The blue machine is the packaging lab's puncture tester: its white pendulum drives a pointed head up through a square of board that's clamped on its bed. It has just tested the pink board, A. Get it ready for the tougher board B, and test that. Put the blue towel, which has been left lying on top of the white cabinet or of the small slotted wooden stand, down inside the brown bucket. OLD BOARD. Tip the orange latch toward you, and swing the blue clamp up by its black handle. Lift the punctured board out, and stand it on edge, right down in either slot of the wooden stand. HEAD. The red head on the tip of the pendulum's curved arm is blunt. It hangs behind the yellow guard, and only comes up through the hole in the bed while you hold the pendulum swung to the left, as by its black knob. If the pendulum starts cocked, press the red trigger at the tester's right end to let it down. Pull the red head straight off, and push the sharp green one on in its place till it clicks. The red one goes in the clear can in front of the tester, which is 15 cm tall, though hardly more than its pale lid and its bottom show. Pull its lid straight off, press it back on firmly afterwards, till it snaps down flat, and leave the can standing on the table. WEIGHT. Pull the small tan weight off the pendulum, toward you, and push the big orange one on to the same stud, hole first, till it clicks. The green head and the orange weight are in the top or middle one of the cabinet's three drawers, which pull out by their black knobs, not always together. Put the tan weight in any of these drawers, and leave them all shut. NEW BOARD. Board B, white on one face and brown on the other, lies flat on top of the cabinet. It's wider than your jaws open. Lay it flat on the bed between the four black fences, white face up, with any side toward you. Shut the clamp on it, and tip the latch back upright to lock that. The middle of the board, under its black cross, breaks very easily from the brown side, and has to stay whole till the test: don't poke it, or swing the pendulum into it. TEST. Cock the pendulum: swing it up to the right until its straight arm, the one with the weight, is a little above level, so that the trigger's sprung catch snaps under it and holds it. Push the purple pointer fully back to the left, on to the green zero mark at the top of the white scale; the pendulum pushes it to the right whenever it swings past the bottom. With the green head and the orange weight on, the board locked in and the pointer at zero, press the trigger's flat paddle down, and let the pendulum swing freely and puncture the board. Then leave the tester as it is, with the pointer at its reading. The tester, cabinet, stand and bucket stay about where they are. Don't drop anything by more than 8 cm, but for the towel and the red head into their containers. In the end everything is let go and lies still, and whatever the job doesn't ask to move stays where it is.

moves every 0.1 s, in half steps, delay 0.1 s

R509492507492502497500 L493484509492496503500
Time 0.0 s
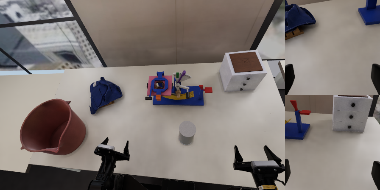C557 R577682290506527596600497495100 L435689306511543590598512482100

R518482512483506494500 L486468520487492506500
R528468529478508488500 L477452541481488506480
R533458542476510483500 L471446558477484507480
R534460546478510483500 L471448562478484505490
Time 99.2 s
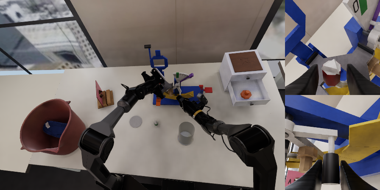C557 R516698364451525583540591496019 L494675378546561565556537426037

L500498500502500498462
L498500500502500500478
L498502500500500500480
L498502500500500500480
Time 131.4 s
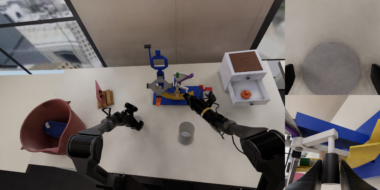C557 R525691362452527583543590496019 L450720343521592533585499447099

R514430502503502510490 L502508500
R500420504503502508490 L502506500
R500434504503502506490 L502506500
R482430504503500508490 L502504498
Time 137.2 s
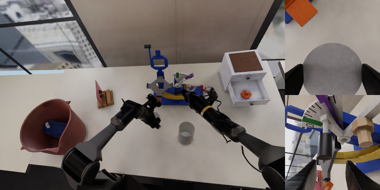C557 R521673355452527583541591494034 L481689332523595521565501424075

R515542494495498495500 L555484473495516505490
R522556495493496493500 L569476470496518502490
R518548498493498495500 L549486476496514502490
R513538510498498496500 L547488474496512502490
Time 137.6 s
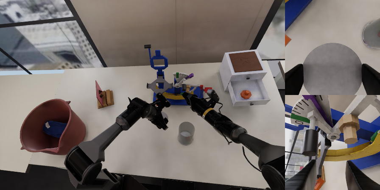C557 R523678354452530582543590493034 L491683329526595520557502418075

R509526521504496500500 L555486471496514500490
R508522529508496499500 L568480466496516500490
R503514524508496501500 L549488472496512500490
R500504516506498499500 L549490468498512500490
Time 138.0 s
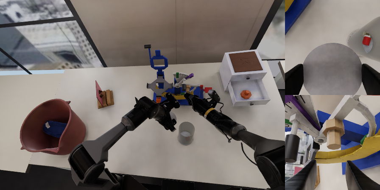C557 R525683356451530582544590494034 L501678325529594519551501414075

R497500508 L554490463498512498490
R498500504 L566484460498514498490
R498502504 L545492470498510500490
R498502504 L539498471498508500490
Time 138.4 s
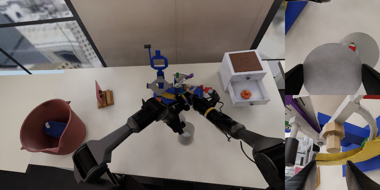C557 R525683357450528582544590496034 L510674320534593518545501411075

R498502504 L537502469498508500490
L537502469498508498490
L533508474498508498490
L528516479498506500490
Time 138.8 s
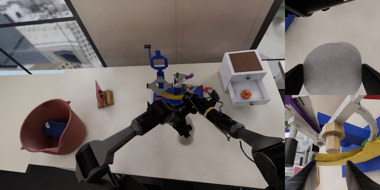C557 R525683358450528582544590496034 L516672316536592517541500409075

L524518485
L517522490
L509524495
L506528497
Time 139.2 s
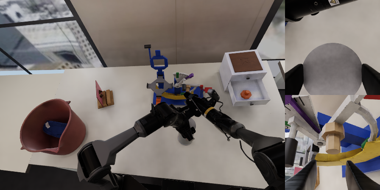C557 R525683358450528582544590496034 L519673314537591516540500408075

L502534498
L500538496
L499538494
L499532494
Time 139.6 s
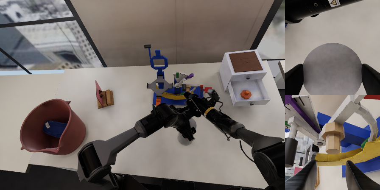C557 R525683358450528582544590496034 L520675315538591517540500408075

L499526494
L499524494
L499522494
L499518494
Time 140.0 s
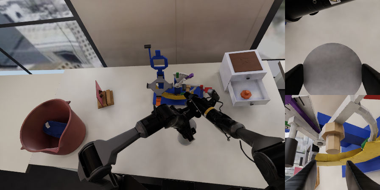C557 R525683358450528582544590496034 L520677315538591516540500408075

L500510496
L500504498
hold
hold
